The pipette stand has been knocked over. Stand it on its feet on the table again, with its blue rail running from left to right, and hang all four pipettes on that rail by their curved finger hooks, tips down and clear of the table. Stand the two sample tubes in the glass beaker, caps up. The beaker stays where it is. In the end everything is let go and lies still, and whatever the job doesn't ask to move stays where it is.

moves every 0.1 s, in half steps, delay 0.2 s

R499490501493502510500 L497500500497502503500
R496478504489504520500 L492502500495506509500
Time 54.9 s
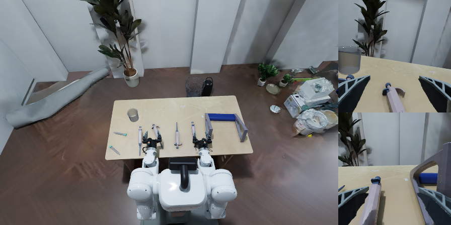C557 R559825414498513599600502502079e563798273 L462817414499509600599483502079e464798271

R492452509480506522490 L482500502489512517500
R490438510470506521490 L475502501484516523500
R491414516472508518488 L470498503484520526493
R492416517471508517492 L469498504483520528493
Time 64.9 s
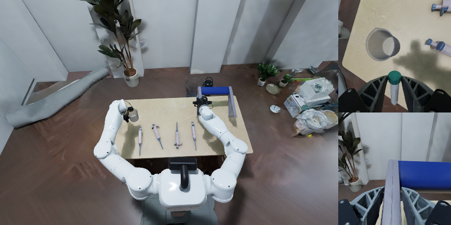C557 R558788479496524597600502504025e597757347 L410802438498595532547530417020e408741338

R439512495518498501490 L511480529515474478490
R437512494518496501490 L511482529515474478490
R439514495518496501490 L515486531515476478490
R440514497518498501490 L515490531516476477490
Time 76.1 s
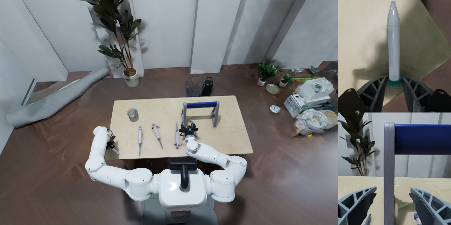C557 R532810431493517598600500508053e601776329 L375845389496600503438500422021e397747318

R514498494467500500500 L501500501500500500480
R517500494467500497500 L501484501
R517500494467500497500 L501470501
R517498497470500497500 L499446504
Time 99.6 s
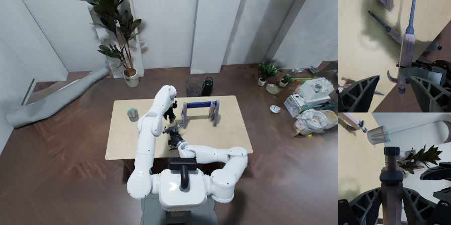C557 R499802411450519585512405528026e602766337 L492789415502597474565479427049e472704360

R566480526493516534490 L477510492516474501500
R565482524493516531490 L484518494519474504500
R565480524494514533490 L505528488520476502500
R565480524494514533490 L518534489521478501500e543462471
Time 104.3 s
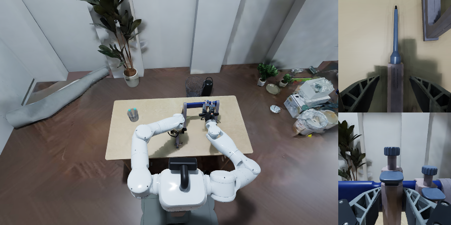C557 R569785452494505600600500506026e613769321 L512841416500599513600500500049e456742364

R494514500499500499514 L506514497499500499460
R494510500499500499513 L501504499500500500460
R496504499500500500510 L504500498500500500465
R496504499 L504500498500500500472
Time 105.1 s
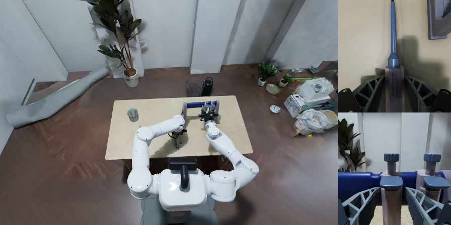C557 R569788453494505600600500506037e612771321 L512845416500599513600500500028e457746363

R502502466 L502444504
R504502455 L500428506
R503500456e516500465 L502430507e476484500
R501502452500500503500e517500461 L499434510500492497490e476496497
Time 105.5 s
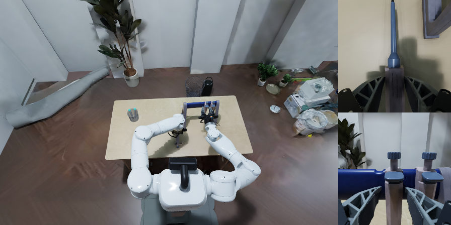C557 R568789448494505600600500506037e614770318 L512839415500599512600500500028e455743364

R499502442502500507500 L502438504497484492490
R488508442502500518500 L499454507495474487490
R480514448502500527500 L495466514494468486490
R474516454504500531505 L492476514494466486490
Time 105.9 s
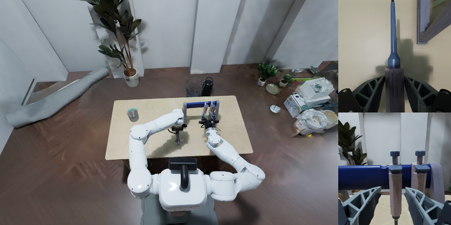C557 R568789438494504600600504506037e617770311 L512826416502599510600497508028e451741364

R473518456506500535505 L492480514495464487490e481528491
R469518457506500538505 L492480514494464486490e483536489
R467520456504500539500 L497486509491464483490
R467518456506500538500 L493484510492464485490
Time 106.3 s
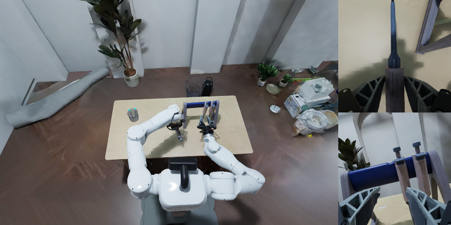C557 R563791428494498600596528506042e617773305 L511820419509599508594489532028e447742363

R469520457504500537500 L492482512494466486490
R467520459504500537500 L492482512494466486490e485530489
R466518457506500538500e466538463 L493482513492464485490e488538486
R467522456506498538500e462540456 L499484510491464483490
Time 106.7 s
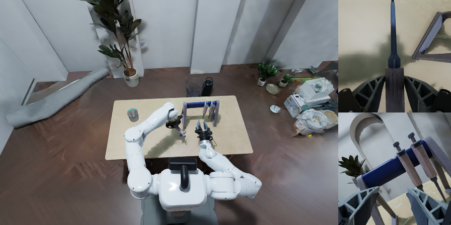C557 R556794420496492600584553508043e613778300 L509817421518598506581482556028e444745361

R474522457506500538500 L493484510492464485490
R472520463504502534500 L492482512494464486490
R463518469503502530500 L492482512494466486490e491530486
R454512482501500523500e436542463 L496480510492466485490e495536485
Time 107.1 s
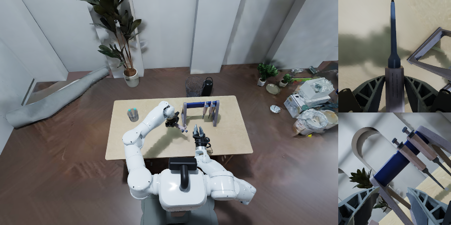C557 R549797411498486599566574512043e605786293 L508814423527596506561478576028e441750359

R449508493501500514500e425544463 L500482508491464483490
R451504506500502508500 L496482510492466485490
R441502516 L495482512494466486490
R434496521e428528507 L492482512494466486490e495530485
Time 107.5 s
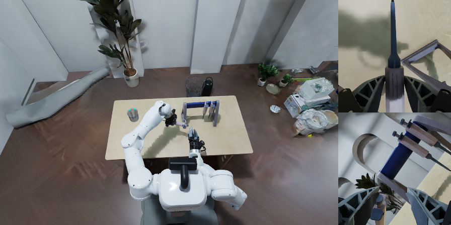C557 R539799408501484599555583513043e593793288 L507810426535593508537478590028e439755357

R438494519e428526501 L495482509495468487490e499534483
R468500511 L502490504495480490490
R475502509 L501494501497490494490
R471498511 L500494503498490496490
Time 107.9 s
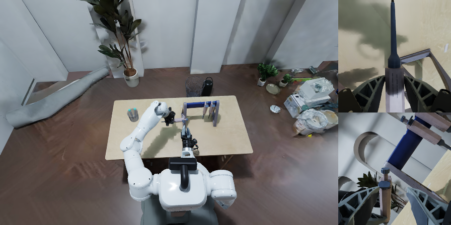C557 R527799411500484599554583513043e580798289 L506807428540591513514480597028e438760354

R468496511e459508500 L500494503498492496490
R475498509e460508496 L500496503500494497490
R486500506 L499496504500494497490e505514494
R494502503 Le507514495
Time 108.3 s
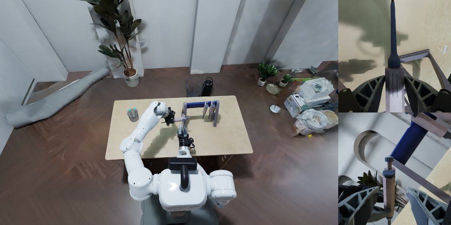C557 R521798413500484599554583513043e574800290 L506806428542590514507481598028e438761353

R493500505 L504498498
R487500505
R486498506
R485498505e476502497
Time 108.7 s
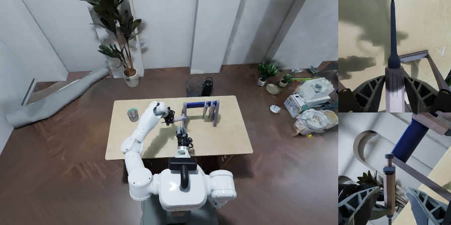C557 R519798414501484599554583513043e571800290 L506806429543589515505481598028e438762353

R487498505e476502494
hold
R501504501
hold
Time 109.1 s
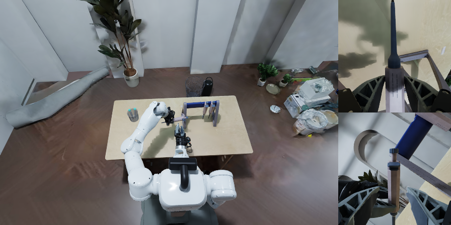C557 R516798415501484599554583513043e567801290 L506805429543589515505481598028e438762353

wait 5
R500498508
R502496518
R504490534503500500500
R504488542
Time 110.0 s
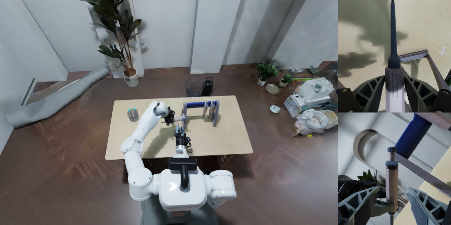C557 R516799416500485599555583513043e567801291 L506805429543589515505481598028e438762353

R503490538
R503490532
R502492527
R502490524503498500500
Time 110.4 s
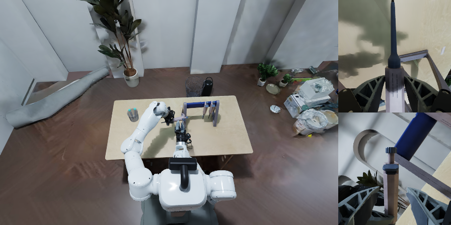C557 R516797422500484599555583514043e565801296 L506805429543589515505481598028e438762353

R501492520
R502494518
R500496511
R500494511
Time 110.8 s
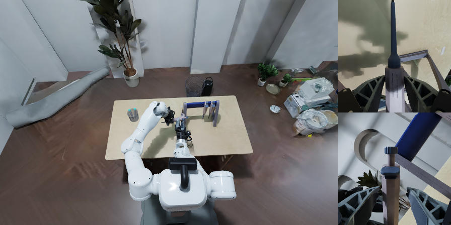C557 R517796427499483598555582515043e565800300 L506805429543589515505481598028e438762353

R501494514
R501494514
R500494508500500500460e490500502
R500496506500500500460
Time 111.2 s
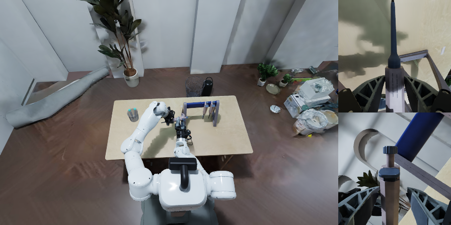C557 R517796429499483598555582515043e564800301 L506805429543589515505481598028e438762353

R501498501500502500471
R503500500500502500475
R503500500500500500475
R503500500500500500475
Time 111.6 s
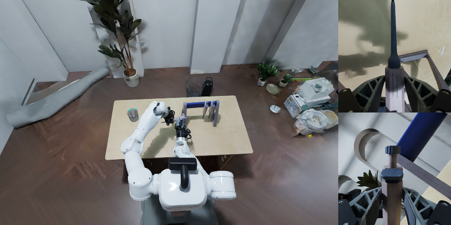C557 R516795430499483598555582515026e563800301 L506805429542589515505481598029e438762353

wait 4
L500500500500500500522
L500500500500500500522
L500500500500500500517
hold
hold
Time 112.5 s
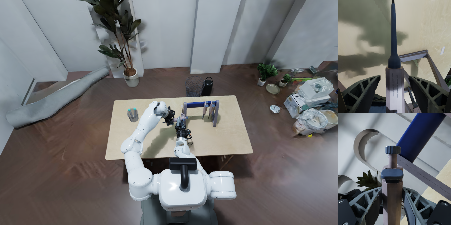C557 R517796430499483598555582515026e563800301 L506805429543589515505481598047e438762353

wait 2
L491484497
L486468495
L472450495501502501500
L463440493
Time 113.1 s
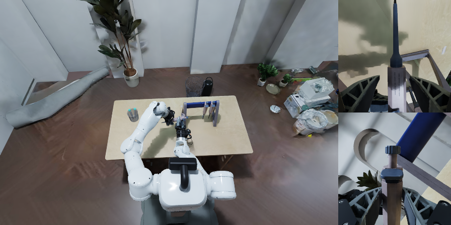C557 R517796430499483598555582515026e563800301 L505804428543589514505482598048e437762353

L466448496504502501500
L460476493506514505500
L449498488506526511500
L439514487506530514500
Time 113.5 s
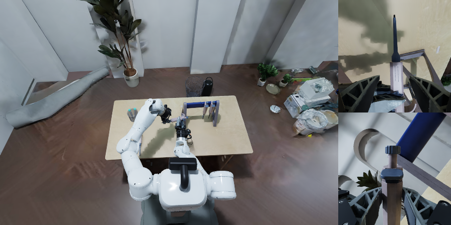C557 R517796430499483598555582515026e563800301 L499795426542590514509481598048e432758352

L439522487508532515500
R507498498500500497490 L437526485508534515500
R513496495500500492490 L436524484508534515500
R528490490496500480490 L436524484506534517500
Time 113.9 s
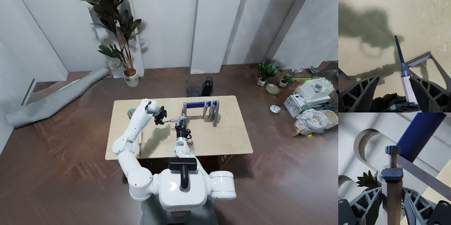C557 R517795430499483599555582515026e564800301 L487798423536593509534478591048e427756350

R540486486495500470490 L437524485506534517500
R546480483496500466490 L437524485508532515500
R549480483496500466490 L439524484506532514500
R550480487496500466490 L439526484506534514505
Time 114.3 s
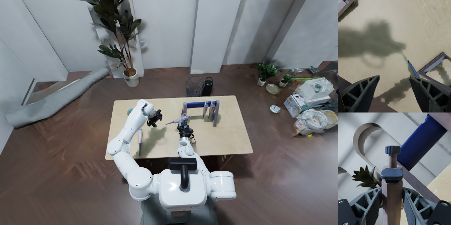C557 R523794428497486599568572512026e571800299 L475803419527596506559478578048e421752347

R549480491494500465490 L437528483508534515505
R548478498494500465490 L437528483508534515500
R548476504496500466490 L440528482505534515500
R551478512496502466490 L440528482505534515500e470474480
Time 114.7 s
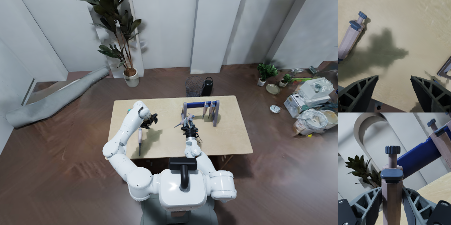C557 R533791425494493600584553509026e583797297 L462808416519598506579482559052e415751343

R550474519497502465490e536482511 L439528484506534514500e465468476
R549472526497500465490 L430524484508534515500
R545476528496500469490 L440520485508530515500
R530480520499500480490 L464514489505518510500
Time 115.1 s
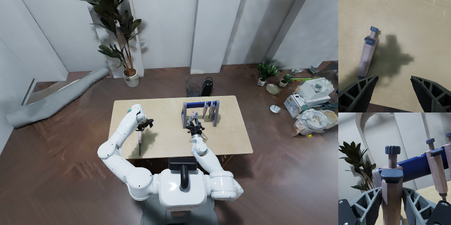C557 R542788428493499600595530507026e592793299 L450814413510599506593489535052e410748339

R525482517501500484490 L474516490502514507500e485480489
R525486517498500482490 L471514490502516507500e485474489
R523484519499502483490 L466508493503516508500
R519486515501500487490 L474506495503514506500
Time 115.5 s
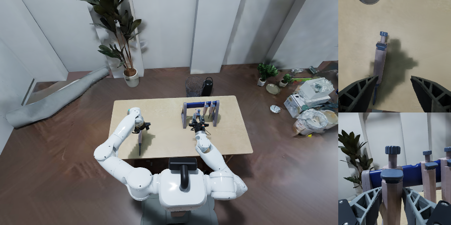C557 R549786432493503600599515507026e597790302 L443818410504600508598494521053e406746335

R515492511498500490490 L483508495502510504500
R513494509500500492490 L486508495502508504500
R513492509501500493490 L486506495501508501500e493486493
R513494509500500492490 L486506495501508501500e493482493
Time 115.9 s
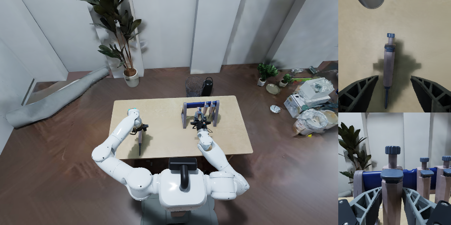C557 R552784434493505600600506507026e600788304 L438819410500599510599498511053e404744333

R512492508500500492490 L481504496502506504500
R509492508500500494490 L489502498502506504500
R506494505 L494502497
R503496503
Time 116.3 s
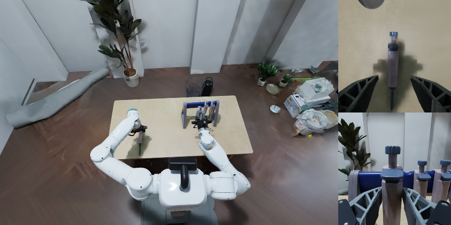C557 R554783436493506600600501507026e601787306 L435820409499599512600500506053e403742332

R501498501
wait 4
R502498510 L499508501
R501498517 L499516501
R499500537 L499536504500500500494
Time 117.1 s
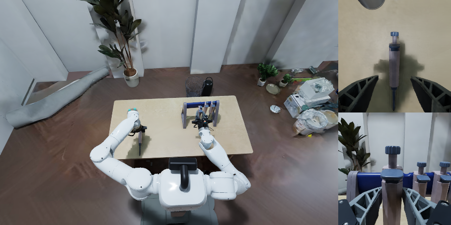C557 R554783436493506600600500507026e601787307 L435820409499599512600501505053e403742332

R495502553 L502550507500500500494
R497502560 L500558506499498499495
R497502560 L500560506
R497516538 L500554506e512506517
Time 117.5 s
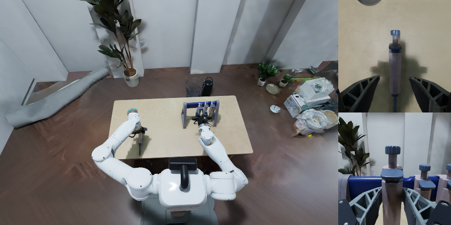C557 R555783445493506600600500507026e599787312 L434828410499599512600501504048e404745332

R496528519 L502548504e513500518
R495534506 L496530507
R496524502 L499520507
R496512499500498500514 L502510504500500500460
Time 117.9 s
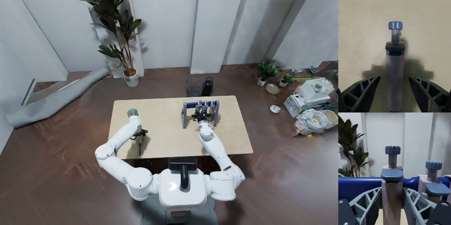C557 R555786452494506600600500506026e595787317 L434839410499599511600500505047e406747335

R496508499500498500513 L501504501500500500460
R496504499500500500510 L502500504500500500469
R497506497 L500500503500500500475
R496506499 L501500501501500501475
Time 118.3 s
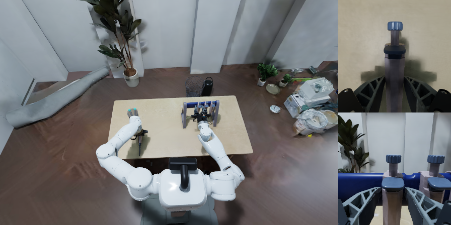C557 R555788452493505600600500507037e595787317 L434840411499599511600500505026e407748336

R496506499 L501500501501500501475
R498504490 L501484501
R501502482 L500468500
R503502465 L503442503501502499490
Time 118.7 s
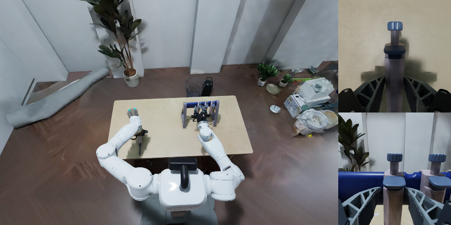C557 R554788452493505600600500507037e595787317 L434840411499599511600501505026e407747336

R504502455 L506426508504504498490e486458495
R504502460 L506436511506504500490e489460498
R508502459 L522450512511510502490
R515502448 L540458513519516504490
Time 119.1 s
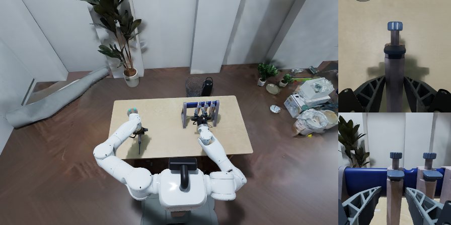C557 R554788445493505600600500507037e598788312 L436830411500599512600500503026e405743335

R529502456500500500510e524496451 L557464515521518503490
R541502467500500500510e524492457 L563470515523518502490
R559500481500500500517 L566472514523518502490
R563500490500500500513 L567474513523518502490
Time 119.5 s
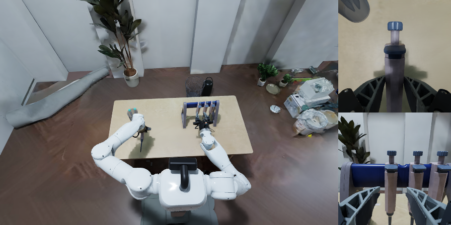C557 R558789436493505600600500507044e602787304 L444823413499597524600503493026e404740334

R569498493500502500518 L567476513521516503490
R569502493500500500513 L571476511521516503490e509496514
R569502493499500499515 L570476513524514503490
R571502494499502499509 L567474513524514503490
